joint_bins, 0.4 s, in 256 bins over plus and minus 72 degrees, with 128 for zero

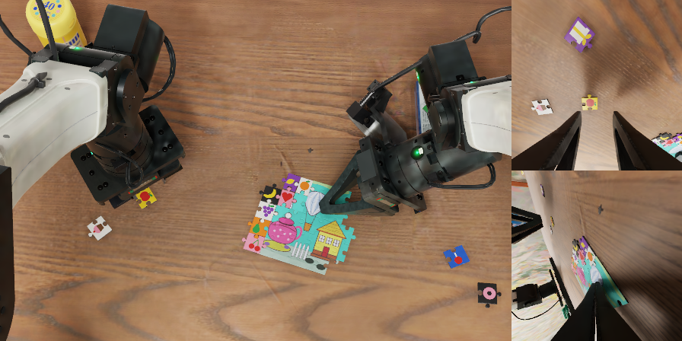R joints 14 129 73 -33 -55 3, 329 -21 12, -20 80 -57, 11 -56 -82, 0. L joints -10 109 68 -46 1 -45, 336 187 37, 4 -3 -100, 57 -82 5, 35. Camera 5 1 850, 39 7 -92, 6 -100 -5

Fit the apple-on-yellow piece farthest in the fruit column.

128 128 128 128 128 128 0 128 128 128 128 128 128 99
